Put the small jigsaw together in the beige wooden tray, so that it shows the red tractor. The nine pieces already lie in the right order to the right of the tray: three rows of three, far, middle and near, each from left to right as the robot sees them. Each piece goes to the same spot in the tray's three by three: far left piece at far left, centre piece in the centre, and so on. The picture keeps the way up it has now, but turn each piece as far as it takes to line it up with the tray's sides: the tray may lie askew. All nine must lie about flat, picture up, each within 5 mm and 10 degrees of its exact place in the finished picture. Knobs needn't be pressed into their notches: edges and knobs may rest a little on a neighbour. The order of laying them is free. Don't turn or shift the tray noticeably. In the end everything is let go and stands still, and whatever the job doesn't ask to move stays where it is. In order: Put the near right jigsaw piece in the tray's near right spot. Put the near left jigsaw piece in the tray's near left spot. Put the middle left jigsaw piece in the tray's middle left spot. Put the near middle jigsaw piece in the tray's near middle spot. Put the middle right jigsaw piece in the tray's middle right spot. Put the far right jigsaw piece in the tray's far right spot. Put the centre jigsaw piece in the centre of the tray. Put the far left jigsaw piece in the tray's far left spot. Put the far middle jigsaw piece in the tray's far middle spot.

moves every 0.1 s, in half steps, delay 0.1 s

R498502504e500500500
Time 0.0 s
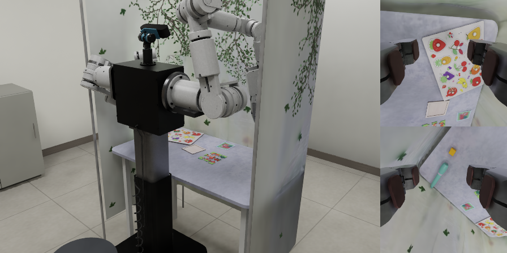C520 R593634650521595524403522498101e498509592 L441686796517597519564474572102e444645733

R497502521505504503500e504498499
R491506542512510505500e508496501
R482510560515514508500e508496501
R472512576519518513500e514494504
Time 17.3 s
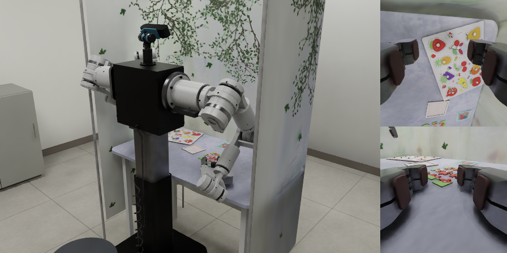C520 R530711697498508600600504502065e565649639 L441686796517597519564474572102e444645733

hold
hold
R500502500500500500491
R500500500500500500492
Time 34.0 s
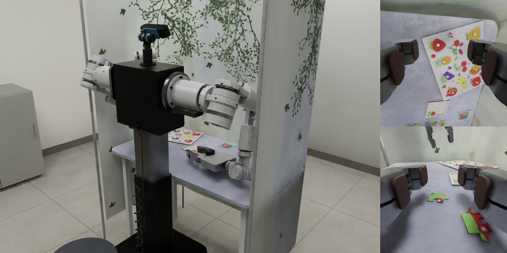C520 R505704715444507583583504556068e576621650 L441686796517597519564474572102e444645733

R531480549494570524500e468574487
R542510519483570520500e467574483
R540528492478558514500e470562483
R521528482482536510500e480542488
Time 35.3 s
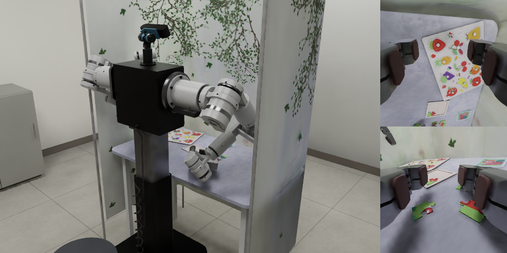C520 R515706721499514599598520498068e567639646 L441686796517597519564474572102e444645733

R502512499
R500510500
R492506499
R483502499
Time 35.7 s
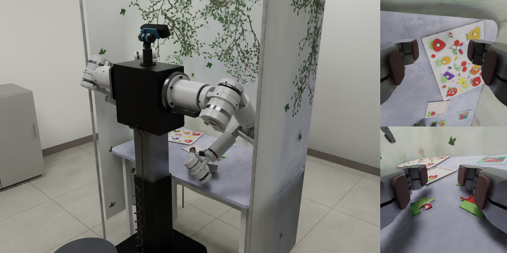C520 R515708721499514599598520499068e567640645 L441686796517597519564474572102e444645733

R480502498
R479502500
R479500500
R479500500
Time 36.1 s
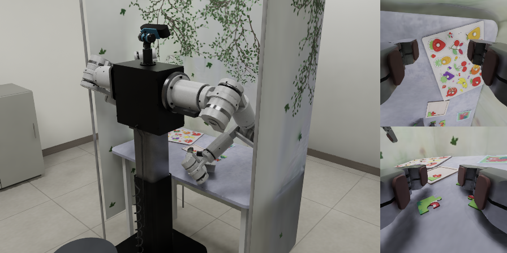C520 R511709721499514599598519498068e564642645 L441686796517597519564474572102e444645733

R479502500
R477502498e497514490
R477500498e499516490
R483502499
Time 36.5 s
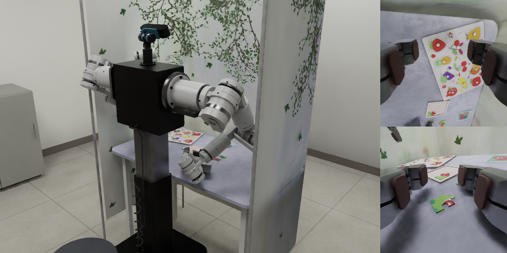C520 R506708721498514599598520499068e562644645 L441686796517597519564474572102e444645733

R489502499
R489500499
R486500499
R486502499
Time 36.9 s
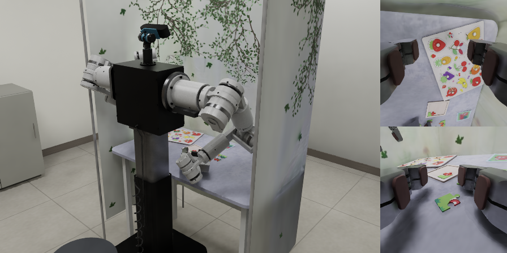C520 R504709721499514599598520498068e561646644 L441686796517597519564474572102e444645733

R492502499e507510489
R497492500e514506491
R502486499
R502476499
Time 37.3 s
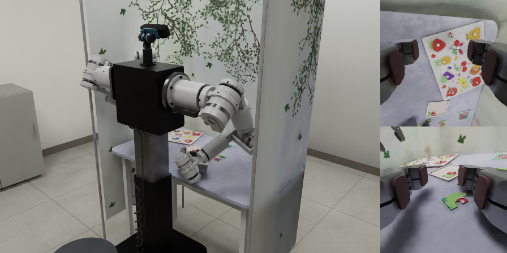C520 R501708720498514599598520499068e562647643 L441686796517597519564474572102e444645733

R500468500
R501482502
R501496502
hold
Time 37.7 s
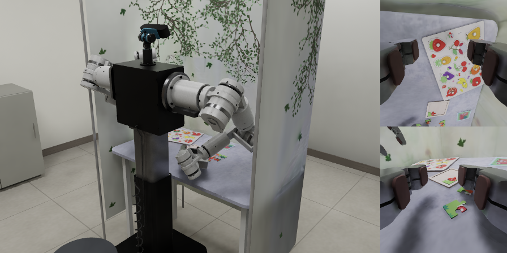C520 R502704720498514599598520499068e563644644 L441686796517597519564474572102e444645733

hold
R500500494503496497500e501496502
R503504482505486490500e508488504
R510510465507476484500e518478506
R518512456509472482500e521474506
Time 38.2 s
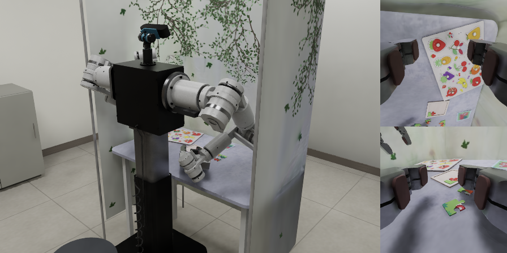C520 R502704717492512599599516506068e564643645 L441686796517597519564474572102e444645733

R521516456507472484500e519476504
R515512469504482489500e513482502
R510506487500492494500e506492500
R503502497
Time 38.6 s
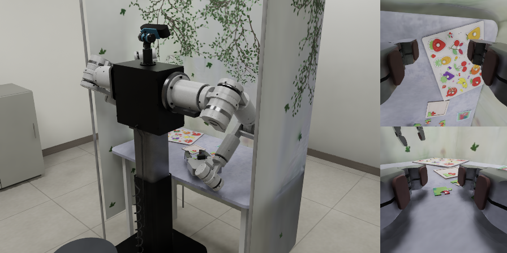C520 R505707710478509597597506522068e567639645 L441686796517597519564474572102e444645733

hold
hold
hold
R500510500502500499500e500510494
R500528500502500496500e504522483
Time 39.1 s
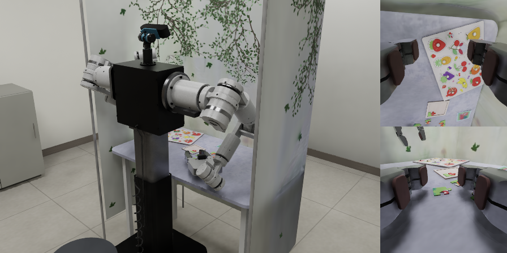C520 R505707710477509597597505523068e567639645 L441686796517597519564474572102e444645733

R499532498e506522482
R502516499e502512490
hold
hold
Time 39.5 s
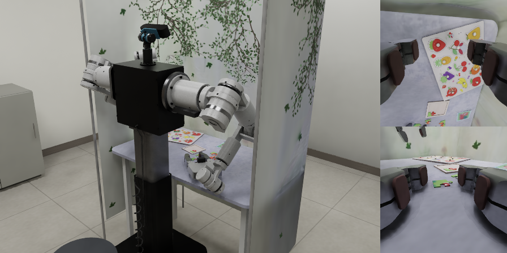C520 R505711710477509597597503523068e568642643 L441686796517597519564474572102e444645733

hold
hold
Re500500500
R500502500e500502500
Re502502499
Re502500499
hold
hold
hold
hold
Re500500500
R500502500500500497500e500500500
Re502502499
Re502500499
hold
hold
hold
hold
Re500500500
R500500500e500500500
Re500500500
Re500500500
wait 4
R500498500e500500500
Re500498500
Re500500500
Re500500500
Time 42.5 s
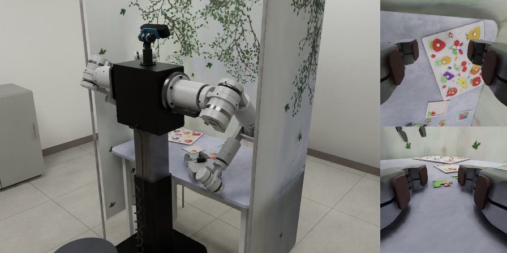C520 R505711710477509597597503523068e568642643 L441686796517597519564474572102e444645733

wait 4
R500500500500500500494
R499500498500500500494
R500500500500500500496
R500500500500500500493
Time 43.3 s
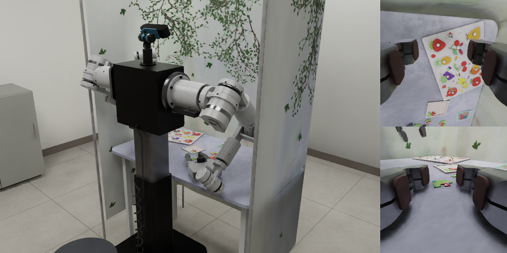C520 R505711710477509597597503523057e568642643 L441686796517597519564474572102e444645733

hold
hold
R500500500500500500493
R500500500500500500494
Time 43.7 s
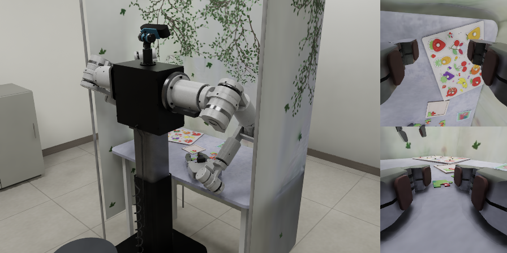C520 R505711710477509597597503523052e568642643 L441686796517597519564474572102e444645733

R500500500500500500495
R500500500500500500494
R500500500500500500506
hold
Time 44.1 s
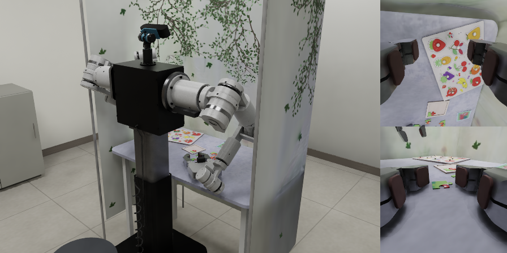C520 R505711710477509597597503523042e568642643 L441686796517597519564474572102e444645733

hold
hold
hold
hold
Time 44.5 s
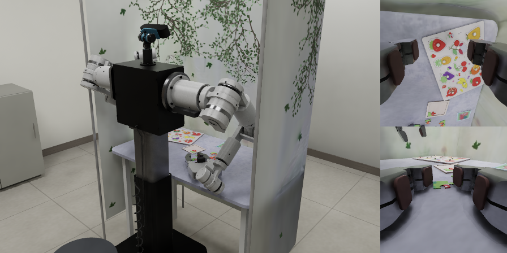C520 R505711710477509597597503523043e568642643 L441686796517597519564474572102e444645733

R500488506e504490505
R496466514e512474514
R496460517e512470514
R498478510e506484508
R500494503
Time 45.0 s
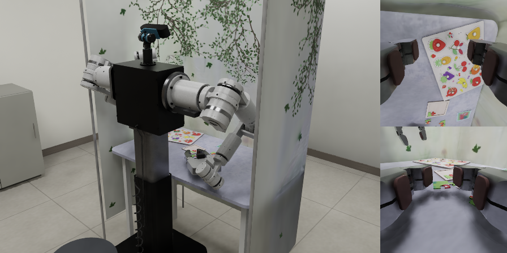C520 R504706712477509597597503523043e570638645 L441686796517597519564474572102e444645733

hold
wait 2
R493500511501498502500e501496502
R480500535503490503500e505482509
R466498565502484506500e509466516
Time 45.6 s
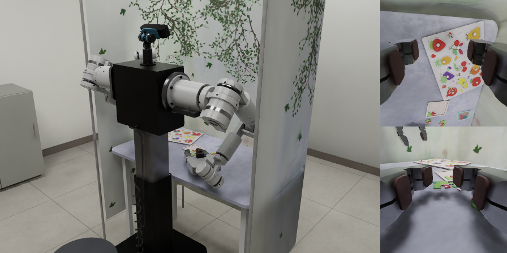C520 R503706714475509596597503525043e570636646 L441686796517597519564474572102e444645733

R460498589504480505500e510456521
R464498603503478503500e508450522
R476500607500478500500e508446522
R490498600499482496500e508450519
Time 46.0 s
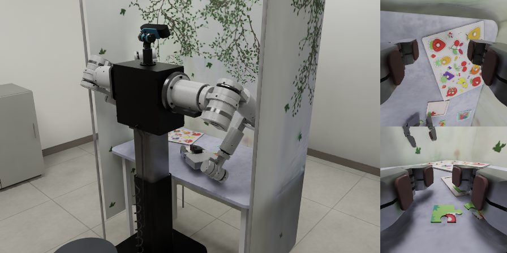C520 R495707733460507591591507540043e572628649 L441686796517597519564474572102e444645733

R500498584498488494500e504458515
R504498551500494497500e502476509
R505496522e500492503
hold
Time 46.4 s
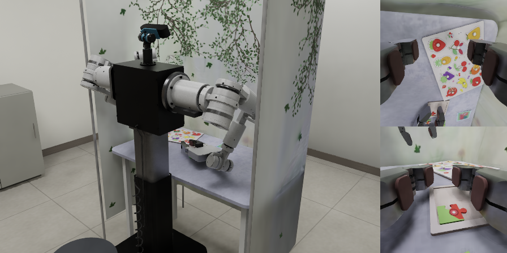C520 R495707747453509588588505547043e573620652 L441686796517597519564474572102e444645733

hold
hold
hold
R499500498500500500526
R499500498500500500526
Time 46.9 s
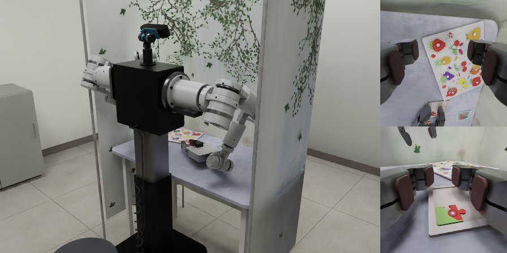C520 R495706748453508588588505547052e573620652 L441686796517597519564474572102e444645733

R500502500500500500507e518502490
Re518502490
hold
hold
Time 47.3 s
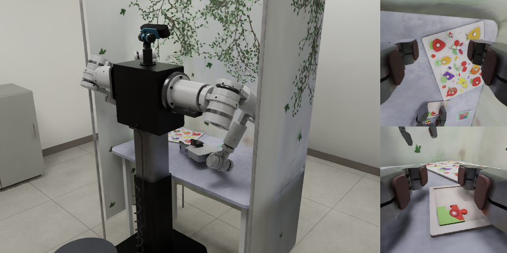C520 R494707747453508588588505547068e574621651 L441686796517597519564474572102e444645733

hold
hold
hold
hold
